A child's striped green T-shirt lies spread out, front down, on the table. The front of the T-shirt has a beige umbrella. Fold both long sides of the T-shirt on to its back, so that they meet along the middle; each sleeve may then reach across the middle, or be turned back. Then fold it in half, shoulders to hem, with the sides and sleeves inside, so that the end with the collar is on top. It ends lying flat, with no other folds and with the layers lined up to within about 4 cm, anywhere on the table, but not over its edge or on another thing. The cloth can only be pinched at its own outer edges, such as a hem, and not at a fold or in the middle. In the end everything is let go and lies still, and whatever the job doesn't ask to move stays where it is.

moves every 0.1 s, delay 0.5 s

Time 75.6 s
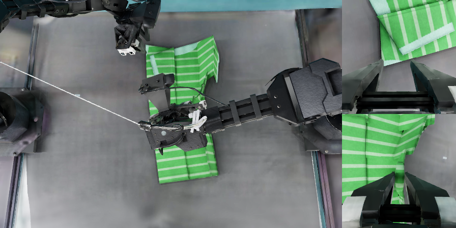C574 R513704311540575552585448510012 L482715365544589487482494402038

R494493501500500502527 L503490505502499498500
R494488500500500504521 L503492505502499498500
R494487499500500504500 L502495503
R494487499500500504500 L501497503
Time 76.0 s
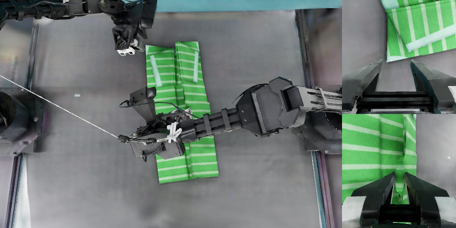C574 R511717311552567554575435509012 L481716367545589491487497401038

R495487499500500503500 L501498502
R494487499500500504500
R494488499500500504500 L502499501
R494488500501500504500 L502499501
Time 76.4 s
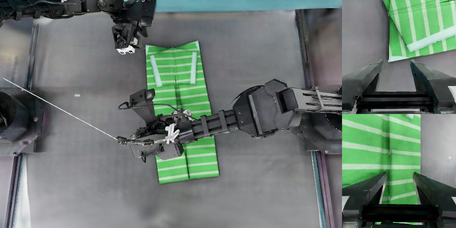C574 R511719311553566554574433509037 L481714368546588493488498401038

R495489499500500503500
R497491500
R498494499
R499496499
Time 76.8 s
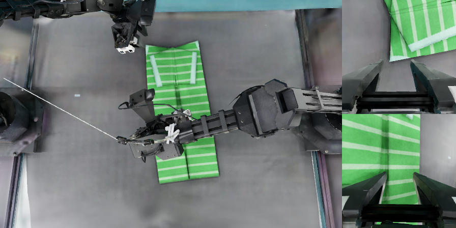C574 R511718311553566554574433509037 L481714368547588493488499401038

hold
hold
hold
hold
